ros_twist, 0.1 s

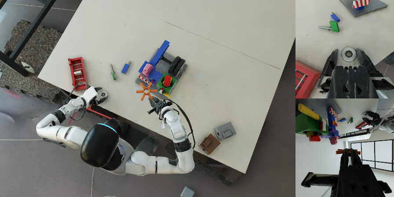R 282 -72 239, 40 75 -53, -85 52 10, 9. L 255 191 16, 74 -45 -50, -52 -86 0, 55. Camera 27 -169 1398, 21 9 -97, 41 -91 0

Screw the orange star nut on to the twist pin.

right_twist: {linear: {x: 0.000, y: 0.000, z: 0.000}, angular: {x: 0.00, y: 0.00, z: 0.00}}
right_gripper: {position: 0.000}
left_twist: {linear: {x: 0.000, y: 0.000, z: 0.000}, angular: {x: 0.00, y: 0.00, z: 0.00}}
left_gripper: {position: 0.056}
